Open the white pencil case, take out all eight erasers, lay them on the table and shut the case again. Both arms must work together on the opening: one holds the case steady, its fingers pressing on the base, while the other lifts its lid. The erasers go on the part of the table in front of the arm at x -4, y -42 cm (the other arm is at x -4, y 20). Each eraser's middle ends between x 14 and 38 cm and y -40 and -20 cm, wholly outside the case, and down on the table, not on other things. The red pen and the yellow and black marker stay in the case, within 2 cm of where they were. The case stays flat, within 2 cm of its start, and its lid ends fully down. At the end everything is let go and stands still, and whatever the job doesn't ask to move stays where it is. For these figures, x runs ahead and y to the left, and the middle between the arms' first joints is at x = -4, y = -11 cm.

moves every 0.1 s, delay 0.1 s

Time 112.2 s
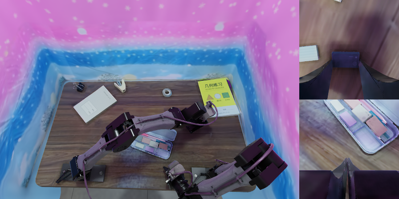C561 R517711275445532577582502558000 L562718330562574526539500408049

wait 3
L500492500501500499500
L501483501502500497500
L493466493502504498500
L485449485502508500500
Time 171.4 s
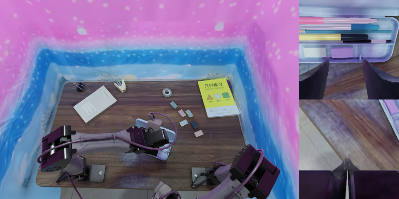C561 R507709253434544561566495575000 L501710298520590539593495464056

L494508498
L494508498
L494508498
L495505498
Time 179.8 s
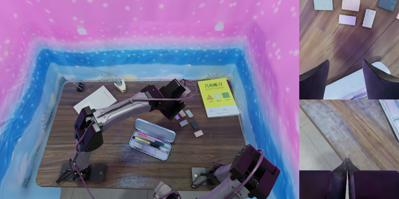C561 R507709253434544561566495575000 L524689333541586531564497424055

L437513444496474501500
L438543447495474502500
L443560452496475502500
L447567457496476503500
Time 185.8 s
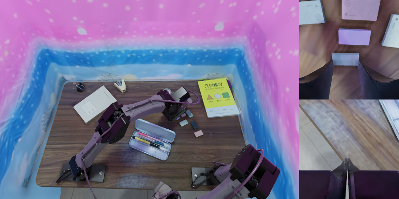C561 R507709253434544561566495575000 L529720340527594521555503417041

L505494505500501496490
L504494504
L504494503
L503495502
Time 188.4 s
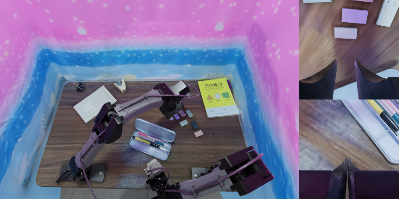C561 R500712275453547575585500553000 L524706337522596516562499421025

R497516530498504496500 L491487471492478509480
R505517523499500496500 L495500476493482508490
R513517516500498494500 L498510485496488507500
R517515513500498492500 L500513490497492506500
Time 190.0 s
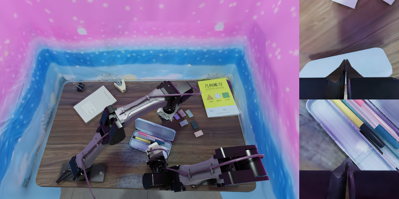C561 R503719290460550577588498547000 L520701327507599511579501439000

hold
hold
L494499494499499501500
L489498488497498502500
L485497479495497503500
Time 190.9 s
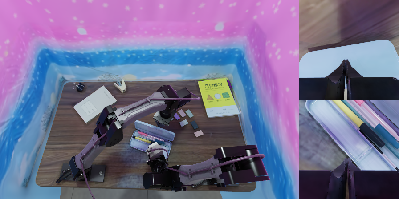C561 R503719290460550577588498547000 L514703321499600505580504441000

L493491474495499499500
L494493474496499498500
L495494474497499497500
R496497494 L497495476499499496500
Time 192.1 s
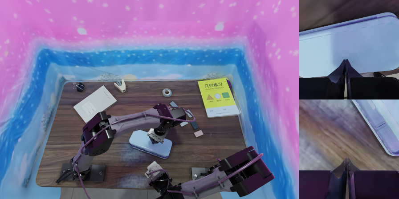C561 R505716270451551570578490562000 L507711303497600502580504441000

R488483487499500509500 L498510490504499495500
R488485492499501508500 L498507494504499495500
R488485492499501507500 L498504497503499496500
R488486492500500506500 L498504498
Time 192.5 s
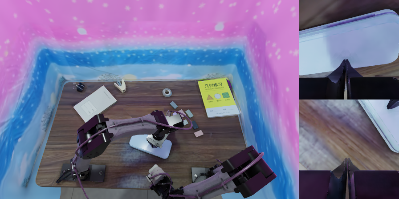C561 R505715268448550569577492563000 L506715300502600506581502441000

R488486492499500506500 L498504498
R490489494500500505500 L498504498
R495493497500500503500 L498504498
R497496498 L498504498
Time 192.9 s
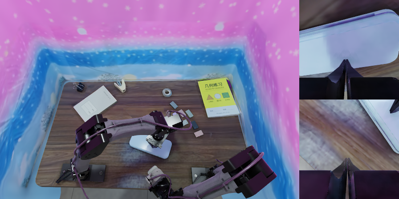C561 R503712266446548569577495563000 L506715300503600506581501441000

R499499499 L498504498
L498504498
L498504498
L498504498
R500500500500500500517 L498498498501499498500
R500500500500500500517 L498491498502499497500
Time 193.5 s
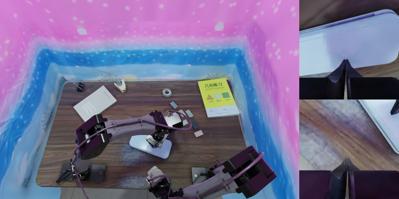C561 R502711266446547570577496563002 L506715300503600506581501441000

R500500500500500500531 L494481506502497497516
R500500500500500500519 L490471515502494496516
R500500500500500500528 L484459531503489495540
R500500500500500500518 L481450546504484494532
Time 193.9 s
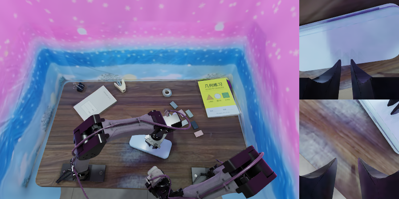C561 R502711266446547570577496563038 L504712300502600506582502443022

R500500500500500500528 L483446554504482493540
R500500500500500500518 L484447554505482493532
R500500500500500500528 L489458542505486494531
R500500500500500500518 L492467531504490494516
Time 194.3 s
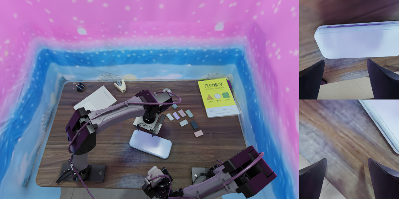C561 R502711266446547570577496563073 L497699316501600507591502459076

R500500500500500500511 L497478518503495495506
L500485510503497496500
L501488507503498496500
L501489506502498497500
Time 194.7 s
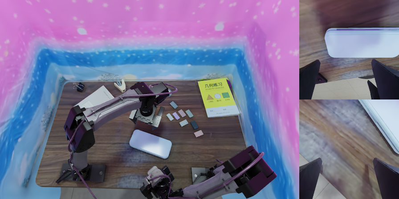C561 R502711266446547570577496563086 L496695320502600509593501464087

L500489506502498497500
L501489507502498496500
L500491506502499497500
L500492503502499497500
L501493501
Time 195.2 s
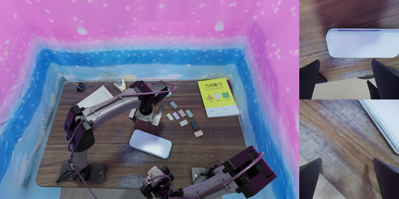C561 R502711266446547570577496563086 L495694321503600509594500465087

L501495500
hold
hold
hold
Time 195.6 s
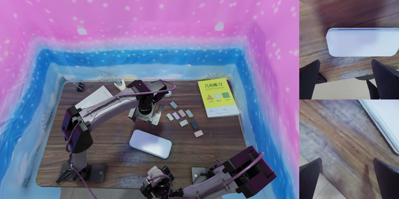C561 R502711266446547570577496563086 L495692321505599511594499466087

hold
hold
hold
hold
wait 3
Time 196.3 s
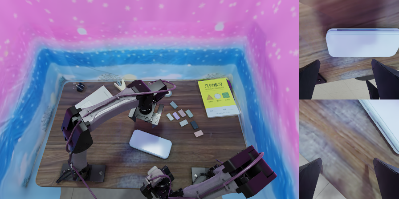C561 R502711266446547570577496563086 L496692322505599511594499466087

hold
hold
hold
hold
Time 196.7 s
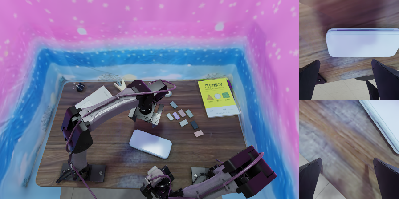C561 R502711266446547570577496563086 L496692322505599511594499466087

hold
hold
hold
hold
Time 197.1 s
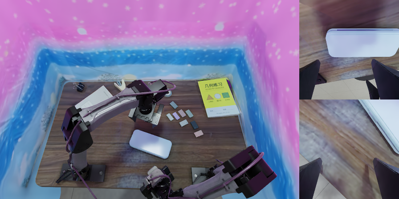C561 R502711266446547570577496563086 L496692322505599511594499466087

done
